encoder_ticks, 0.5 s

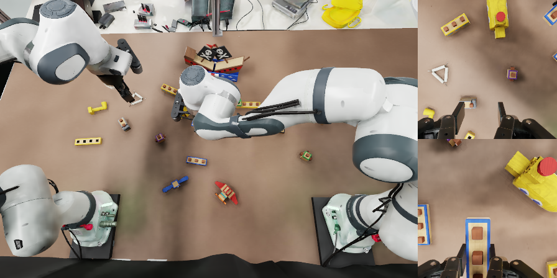R joints 46 36 17 -92 -13 126 -14, 348 66 131, 1 -1 -100, 98 -18 1, 32. L joints -62 -21 33 -137 14 119 19, 401 333 293, 1 0 -100, -83 -55 0, 49. Camera 10 0 946, 31 4 -95, 1 -100 -4
2572,2455,2239,996,1903,3487,1891,32,1340,1809,2427,487,2203,3403,2264,49

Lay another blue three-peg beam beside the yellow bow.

2571,2488,2241,1029,1902,3483,1870,0,1340,1809,2426,487,2203,3403,2264,49
